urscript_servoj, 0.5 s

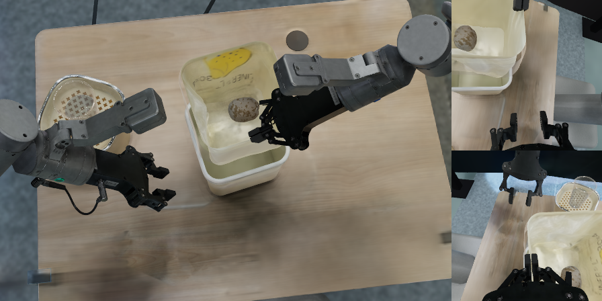R joints 72 50 -77 -88 48 13 67, 404 -44 308, -16 80 -57, 98 20 0, 1. L joints -59 57 62 -104 -42 51 -62, 360 103 264, -9 -65 -75, -94 -20 28, 32. Camera 168 29 1074, 27 -3 -96, -11 -99 0
servoj([1.2493, 0.8750, -1.3499, -1.5436, 0.8321, 0.2233, 1.1689]) # right
rq_move(251) # right
servoj([-1.0255, 0.9884, 1.0861, -1.8117, -0.7405, 0.8920, -1.0770]) # left
rq_move(137) # left

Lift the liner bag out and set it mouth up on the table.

servoj([1.2976, 0.8793, -1.3742, -1.5501, 0.8651, 0.2353, 1.1790]) # right
rq_move(255) # right
servoj([-1.0593, 1.0016, 1.1194, -1.8117, -0.7617, 0.8817, -1.0612]) # left
rq_move(136) # left
